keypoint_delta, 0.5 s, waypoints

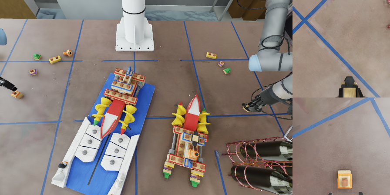R -667 629 333, 0 100 -1, -92 0 39, 50. L 585 642 255, 0 100 0, -65 0 -76, 30. Camera 705, 4 91 42, 100 -5 0

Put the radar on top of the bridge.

R500500500504500498496500502 L357384510515501528483501474
